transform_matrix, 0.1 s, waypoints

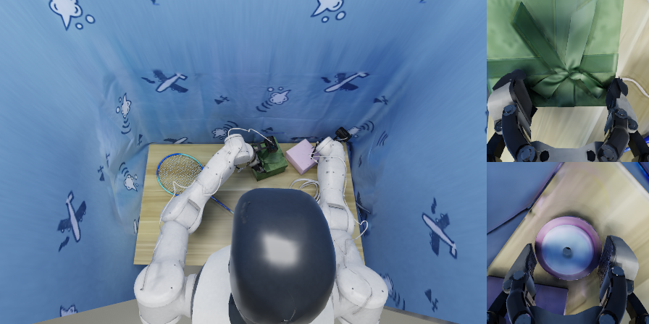R 614 -371 20, 39 -28 -88, -71 -69 -9, 76. L 523 -19 106, 16 -40 -90, -94 -35 -1, 88. Camera 54 39 1244, 38 1 -92, 2 -100 -1
right matrix: 0.586 -0.713 0.386 0.614 -0.664 -0.695 -0.276 -0.371 0.465 -0.095 -0.880 0.020; gripper: 0.076
left matrix: 0.311 -0.936 0.165 0.523 -0.846 -0.352 -0.401 -0.019 0.434 -0.015 -0.901 0.106; gripper: 0.088

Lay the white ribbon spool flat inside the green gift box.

right matrix: 0.586 -0.713 0.385 0.623 -0.660 -0.696 -0.285 -0.357 0.471 -0.087 -0.878 0.073; gripper: 0.036
left matrix: 0.317 -0.934 0.161 0.522 -0.848 -0.356 -0.394 -0.017 0.425 -0.012 -0.905 0.124; gripper: 0.047
